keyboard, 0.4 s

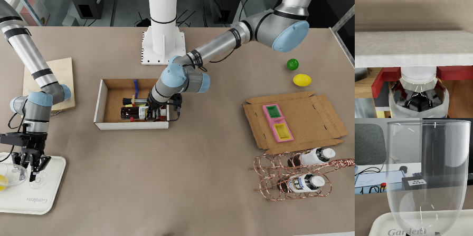R -529 729 86, -13 41 -90, -99 0 14, 35. L -104 745 382, -39 92 -1, 4 1 -100, 64. Camera 799, 5 90 43, 100 -5 0

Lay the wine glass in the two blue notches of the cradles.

R> r4 x34 L> d5 r68 w2 z15
